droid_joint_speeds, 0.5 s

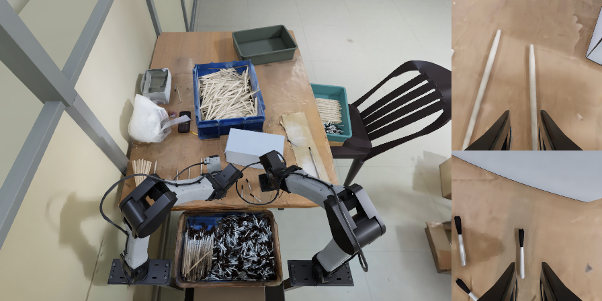R joints 28 96 53 -25 7 15, 327 -157 45, 39 7 -92, 20 -98 1, 22. L joints -48 114 66 -18 -38 -53, 358 68 39, 67 17 -73, 23 -97 -2, 25. Camera -98 -2 952, 54 2 -84, 1 -100 -2

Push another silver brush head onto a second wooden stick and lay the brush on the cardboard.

[0.00, 0.00, 0.00, 0.00, 0.00, 0.00, 0.76, 0.00, -0.02, 0.00, -0.01, -0.01, -0.01, 0.74]
